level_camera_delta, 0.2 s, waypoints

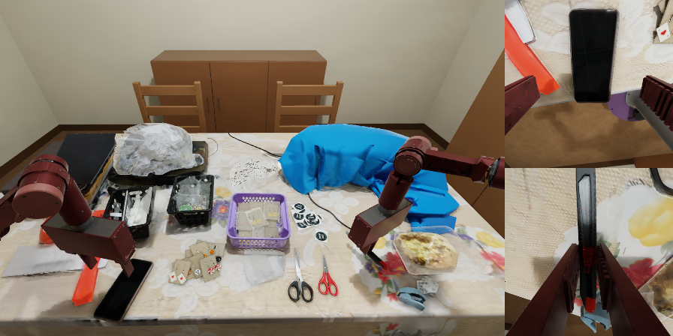R 328 595 412, 0 100 0, 87 0 50, 14. L -344 543 321, -1 100 0, 98 0 -19, 92. Base. Camera 651, 0 60 80, 100 0 0

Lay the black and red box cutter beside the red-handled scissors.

R477500480499525500494 L500500500500500500500
